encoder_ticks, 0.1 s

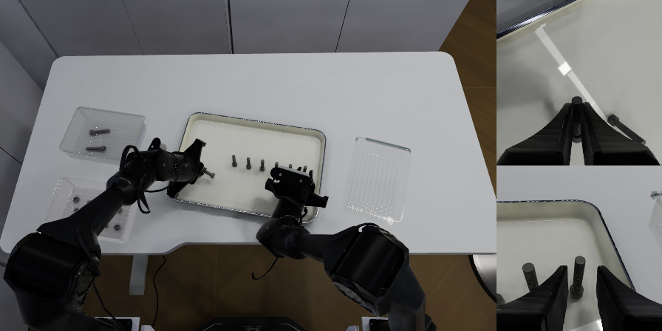R joints 55 114 -51 92 -61 -39, 361 -129 44, 84 -35 -42, -35 -93 7, 22. L joints -20 99 -60 -22 29 -59, 372 126 49, 38 -28 -88, 73 -49 47, 6. Camera -14 -14 869, 44 2 -90, 1 -100 -2
2674,3349,1469,3096,1357,1608,22,1824,3170,1362,1796,2381,1376,6

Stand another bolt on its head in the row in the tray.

2651,3223,1578,3017,1425,1641,23,1751,3126,1488,1973,2085,1496,0
